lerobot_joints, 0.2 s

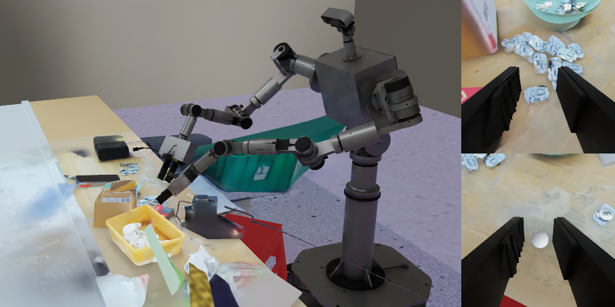R joints 154 -75 -79 -63 24 74 -17, 628 -225 26, 53 29 -80, 47 -88 0, 31. L joints 0 102 -47 -18 -29 34 -21, 680 -21 39, 60 -42 -69, -57 -82 0, 38. Camera 1035 1682 831, -32 -88 -34, -94 34 0
{"right_j1.pos": 154.2, "right_j2.pos": -75.3, "right_j3.pos": -79.5, "right_j4.pos": -62.8, "right_j5.pos": 24.4, "right_j6.pos": 74.0, "right_j7.pos": -17.2, "right_grip.pos": 43, "left_j1.pos": 0.0, "left_j2.pos": 101.8, "left_j3.pos": -46.7, "left_j4.pos": -18.4, "left_j5.pos": -28.6, "left_j6.pos": 34.3, "left_j7.pos": -20.9, "left_grip.pos": 52}

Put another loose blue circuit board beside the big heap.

{"right_j1.pos": 155.4, "right_j2.pos": -76.4, "right_j3.pos": -79.8, "right_j4.pos": -66.9, "right_j5.pos": 22.7, "right_j6.pos": 76.6, "right_j7.pos": -13.6, "right_grip.pos": 41, "left_j1.pos": 2.2, "left_j2.pos": 96.1, "left_j3.pos": -46.8, "left_j4.pos": -35.3, "left_j5.pos": -26.0, "left_j6.pos": 46.0, "left_j7.pos": -25.9, "left_grip.pos": 52}
